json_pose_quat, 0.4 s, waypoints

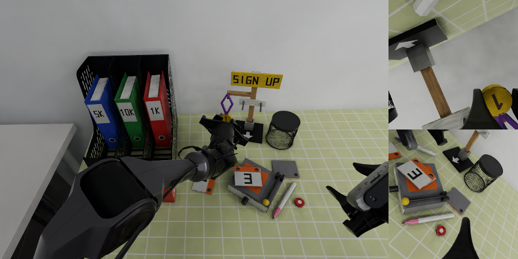R 229 -248 206, 81 19 -56, 48 -76 44, 61. L 496 -49 104, 92 -18 -34, 31 87 38, 31. Camera 23 24 591, 67 4 -74, 0 -100 -5
{"right": {"position": [0.229, -0.248, 0.206], "rotation": [0.076, 0.816, 0.336, 0.465], "gripper": 0.061}, "left": {"position": [0.496, -0.049, 0.104], "rotation": [0.570, 0.242, 0.783, 0.064], "gripper": 0.031}}

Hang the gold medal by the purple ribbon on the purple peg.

{"left": {"position": [0.498, -0.050, 0.106], "rotation": [0.571, 0.243, 0.782, 0.065], "gripper": 0.020}}
